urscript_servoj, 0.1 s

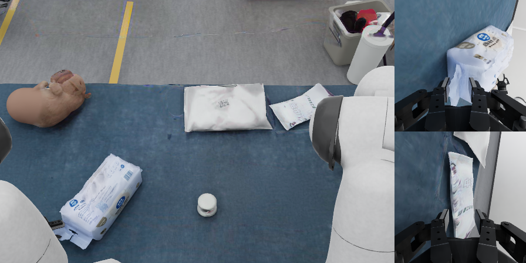R joints 6 35 -28 -125 122 121 78, 622 -361 64, 77 41 -48, 44 21 88, 41. L joints 29 18 36 -153 -60 106 21, 238 400 62, 48 -71 -51, 53 -22 82, 30. Camera -107 14 1068, 56 2 -83, 4 -100 0
servoj([0.1117, 0.6030, -0.4803, -2.1851, 2.1222, 2.1192, 1.3666]) # right
rq_move(133) # right
servoj([0.5023, 0.3205, 0.6217, -2.6785, -1.0524, 1.8447, 0.3749]) # left
rq_move(166) # left

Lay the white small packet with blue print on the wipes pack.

servoj([0.1016, 0.6209, -0.4734, -2.1689, 2.1269, 2.1027, 1.3651]) # right
rq_move(132) # right
